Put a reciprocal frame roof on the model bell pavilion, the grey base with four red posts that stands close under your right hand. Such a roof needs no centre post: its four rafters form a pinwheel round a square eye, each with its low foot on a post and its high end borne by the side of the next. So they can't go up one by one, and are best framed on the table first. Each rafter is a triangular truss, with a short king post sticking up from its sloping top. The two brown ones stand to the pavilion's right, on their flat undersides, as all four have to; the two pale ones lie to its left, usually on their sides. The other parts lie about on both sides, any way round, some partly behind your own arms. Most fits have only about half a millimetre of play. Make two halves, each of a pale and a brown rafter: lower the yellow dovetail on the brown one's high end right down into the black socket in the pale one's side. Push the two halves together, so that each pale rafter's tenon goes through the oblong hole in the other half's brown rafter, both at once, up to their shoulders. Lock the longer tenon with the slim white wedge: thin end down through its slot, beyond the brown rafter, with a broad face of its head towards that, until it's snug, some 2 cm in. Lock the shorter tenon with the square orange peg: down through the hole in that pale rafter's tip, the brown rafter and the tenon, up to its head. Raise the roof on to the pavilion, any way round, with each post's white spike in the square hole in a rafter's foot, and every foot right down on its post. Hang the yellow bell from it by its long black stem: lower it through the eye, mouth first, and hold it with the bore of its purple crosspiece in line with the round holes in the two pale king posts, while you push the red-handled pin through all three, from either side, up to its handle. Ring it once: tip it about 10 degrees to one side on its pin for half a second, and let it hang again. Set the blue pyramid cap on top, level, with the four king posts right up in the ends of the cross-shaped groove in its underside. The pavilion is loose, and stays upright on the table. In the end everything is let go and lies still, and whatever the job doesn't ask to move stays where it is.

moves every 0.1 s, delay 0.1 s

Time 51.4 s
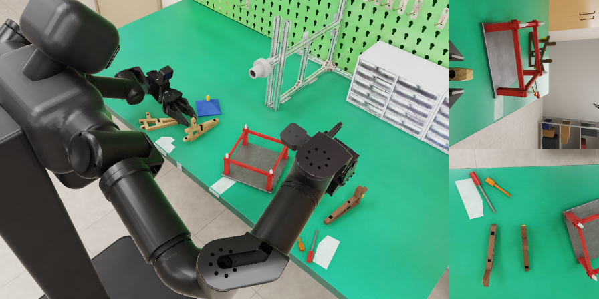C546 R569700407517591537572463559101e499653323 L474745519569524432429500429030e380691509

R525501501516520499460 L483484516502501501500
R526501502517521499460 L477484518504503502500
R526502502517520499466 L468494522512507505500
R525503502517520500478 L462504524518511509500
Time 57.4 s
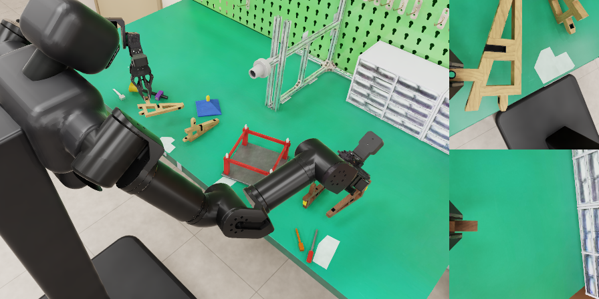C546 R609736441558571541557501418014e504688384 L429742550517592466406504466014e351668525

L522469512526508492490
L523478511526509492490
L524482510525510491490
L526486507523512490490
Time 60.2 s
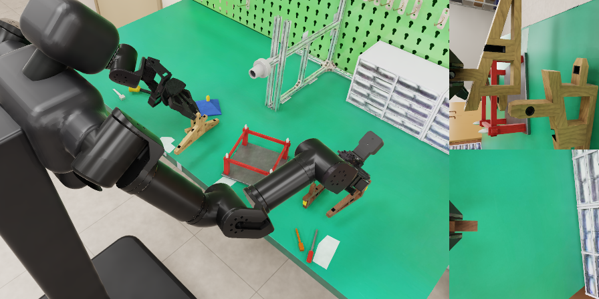C546 R609736441558571541557501418014e504688384 L479731502566549442566500575014e360672525

L499532494502506501490
L500526498
L499523498
L499512499
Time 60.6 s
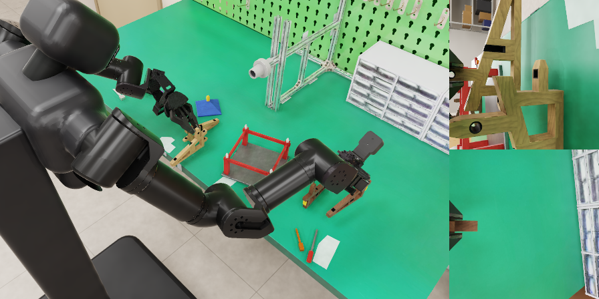C546 R609736441558571541557501418014e504688384 L479742501562550440570499572014e365676523

L499505500
hold
hold
hold
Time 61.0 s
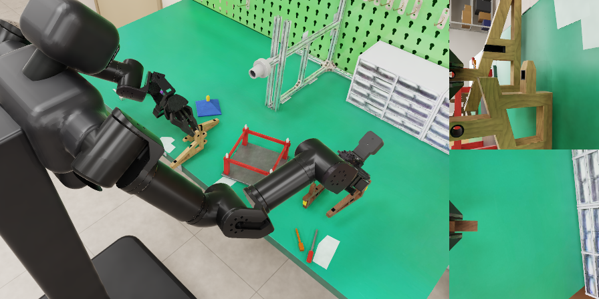C546 R609736441558571541557501418014e504688384 L478743501562550440570500572014e366677522

L500501499
L500503499
L500504499
L499505499
L499504500
L500504500
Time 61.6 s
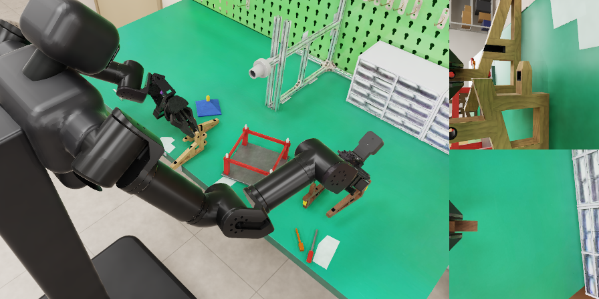C546 R609736441558571541557501418014e504688384 L478745501562550440570500572014e366678522

L500503500
L499503499
L499503500
L499503500
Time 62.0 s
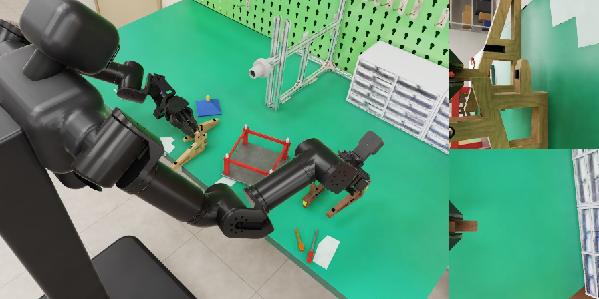C546 R609736441558571541557501418014e504688384 L479745501562550440570499572014e367678521

L500500500
hold
hold
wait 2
L500500500500500500514
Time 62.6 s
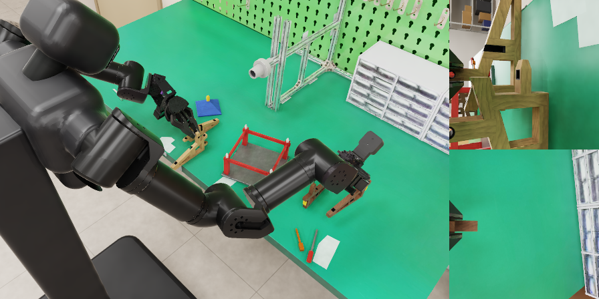C546 R609736441558571541557501418014e504688384 L479745501562550440570500572014e367678521

L500500500500500499511
L500500500500500499509
hold
hold
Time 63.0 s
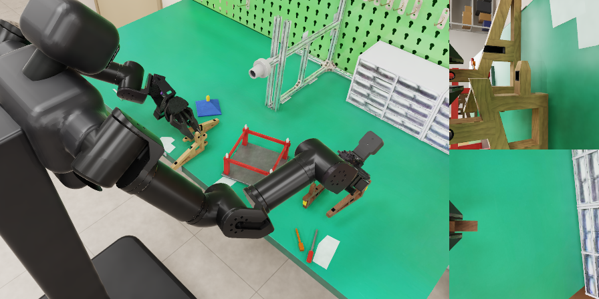C546 R609736441558571541557501418014e504688384 L479745500562550440570499572024e367678521

hold
hold
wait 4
R496485502500499499490 L496492505
R492471505500498499490 L491484509
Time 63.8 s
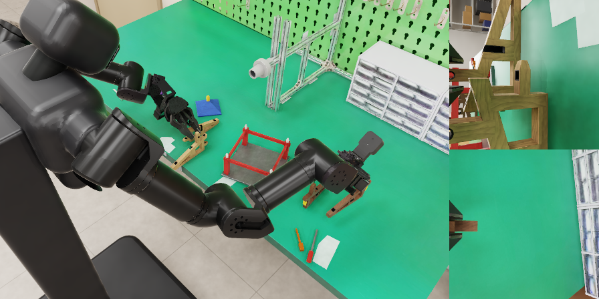C546 R608734441558571541557501418014e504688383 L478744501562550440570499572024e365677522

R480462514502492498490 L484480517499495502516
R467461522503487498490 L480479521497489504516
R456470527502483497490 L477489523495482506511
R450478531502481497490 L475498523493476507500
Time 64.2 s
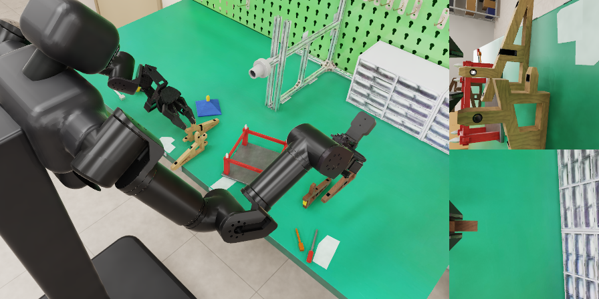C546 R599719449553568551567502426014e503689380 L472738508568550446560505580038e357672524

R445487532501480497490 L472505520492475508500
R444491533501479497490 L471505520493475509500
R443496534501478498490 L472504520493475509500
R444497533500478498490 L473503520492476508500
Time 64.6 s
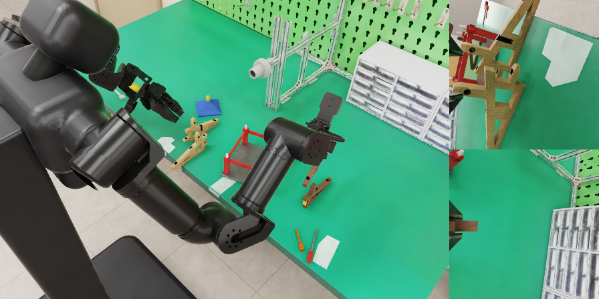C546 R577712463539563567586501449014e500692374 L462739519578554470524519595040e343666523

R443499533500478498490 L473503520492476508500
R443500534500477498490 L473504520493475508500
R443502534499477499490 L473504520493475508500
R444500534499477499490 L473504519492475508500
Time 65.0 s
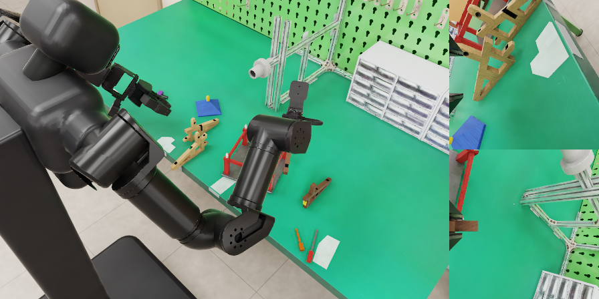C546 R554711478516562577598499480014e501691371 L452740529578562494483530594040e334659522

R444499535499477499490 L474502520493475508500
R444500534499477499490 L474502520493475508500
R444502534498477498490 L474502520493475507500
R446504534497477498490 L475503521493475507500
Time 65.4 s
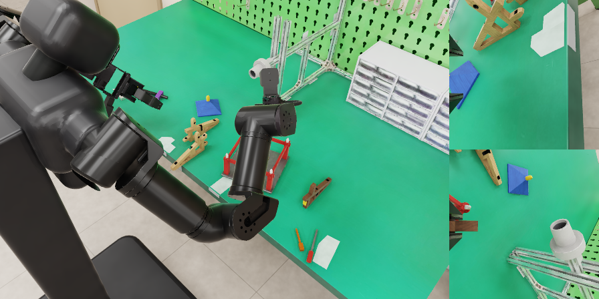C546 R531710492491563577599498514014e505687376 L441742539568571516445535576040e329655521

R444505536497476499490 L475503520492475508500
R445506536497477499490 L475502520492475507500
R445511535496477499490 L476502521493475507500
R445516535496477498490 L475503521493475508500
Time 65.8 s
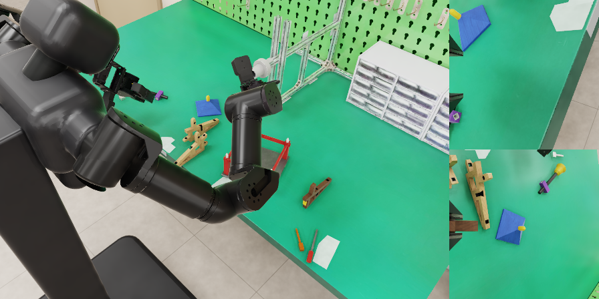C546 R505714508464567565587498550014e507682390 L428744550547582532414533540040e328652520

R451526531496480498490 L477501521493475507500
R456534527495482499490 L478501521493475507500
R472538517496488499490 L478501523493475507500
R484536510498494500490 L478500524494475506500
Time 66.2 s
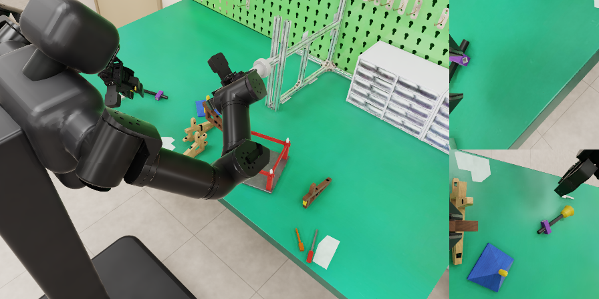C546 R488726519451570551571499570014e504681404 L416746559523591536403524501040e329654521

R494523503 L478500524494474506500
R496510499 L478501523493474507500
R498502500 L479501523493475507500e512518501
R498502500 L480500524494474506500e514519501
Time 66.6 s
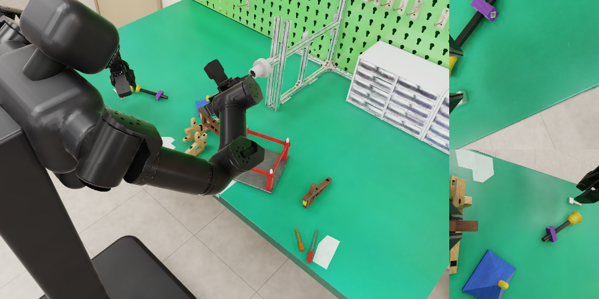C546 R487731520450571550570500571014e501681407 L405746569498595531408511462040e333658522

R498501499 L479503521493475506500
R499501499e504496500 L479503520493477506500
Re504496500 L491499515497486503500
R502501500 L501498506500496500500
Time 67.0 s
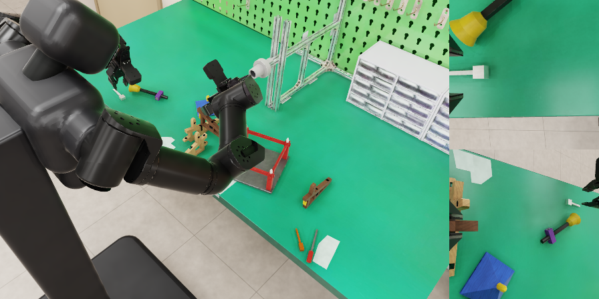C546 R487731519449571549570501571014e502681407 L396747576482596519424499435040e338663522

L503499500
L502499500
L502499500
L502499500
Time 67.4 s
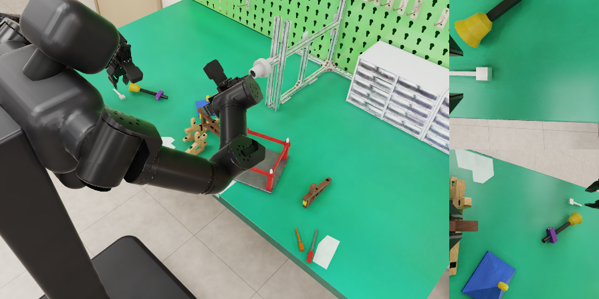C546 R487731519449571549570501571014e502681408 L397747576482597519424499435040e339664522

L502499500
hold
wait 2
R502505499 L499513502
R503510498 L497527504500501500500
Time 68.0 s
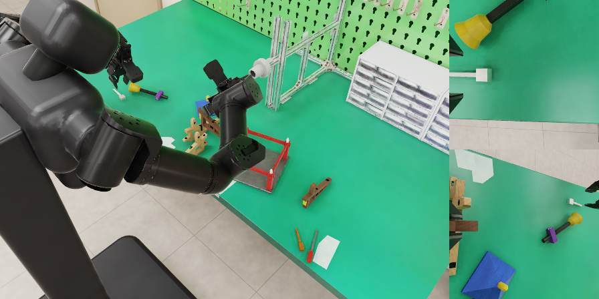C546 R487732520449570550570500571014e502681408 L398748577484597520424500435040e339664522

R501513499 L495529502
R499513499 L494524500
R496510501 L496519501
R496509502 L496517500
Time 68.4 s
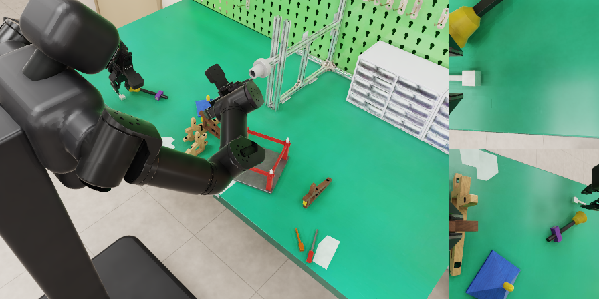C546 R488736519450571550570500571014e501681408 L397758578484597520423500436040e342668522

R496508502 L496515499
R496508501 L496514499
R497505501 L497512500
R497503500 L497511500
